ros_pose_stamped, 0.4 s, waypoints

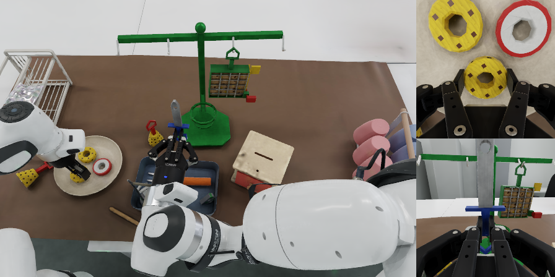R 383 93 234, 99 -10 1, -10 -99 1, 12. L 351 441 22, 1 -1 -100, -51 -86 0, 59. Camera -14 -2 856, 52 2 -85, 3 -100 0
right_pose: {position: {x: 0.3826, y: 0.0926, z: 0.2341}, orientation: {x: 0.704, y: -0.034, z: 0.709, w: 0.038}}
right_gripper: {position: 0.0125}
left_pose: {position: {x: 0.3515, y: 0.4412, z: 0.0223}, orientation: {x: 0.964, y: -0.265, z: 0.008, w: 0.003}}
left_gripper: {position: 0.0591}

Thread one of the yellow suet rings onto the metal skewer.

right_pose: {position: {x: 0.3825, y: 0.0926, z: 0.2341}, orientation: {x: 0.703, y: -0.034, z: 0.709, w: 0.038}}
right_gripper: {position: 0.0000}
left_pose: {position: {x: 0.3474, y: 0.4444, z: 0.0728}, orientation: {x: 0.965, y: -0.264, z: 0.002, w: 0.001}}
left_gripper: {position: 0.0587}
